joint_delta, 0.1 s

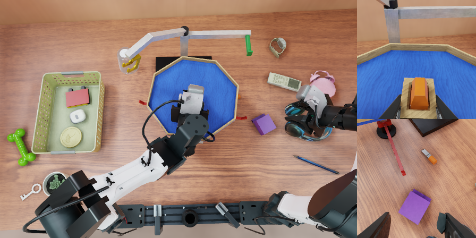R joints -34 88 70 -73 -45 -92, 279 -299 191, 39 59 -71, 83 -55 0, 48. L joints -52 87 43 23 -39 -15, 342 -11 198, 94 -18 -28, -18 -98 1, 26. Camera 33 31 895, 32 0 -95, -2 -100 -1

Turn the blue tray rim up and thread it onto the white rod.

R500500500500500500501 L500517481525510503474
